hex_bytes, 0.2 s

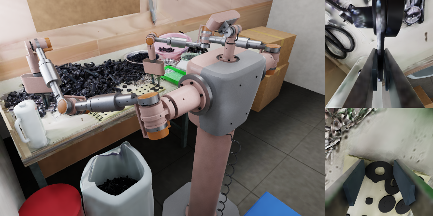R -42 715 1350, 11 99 5, 87 -7 -48, 38. L -574 617 941, -1 100 -1, 99 1 14, 6. Camera 740, 0 56 83, 100 0 0

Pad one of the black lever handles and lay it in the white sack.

8128177927F87FE7FE897800800800800800800FFF
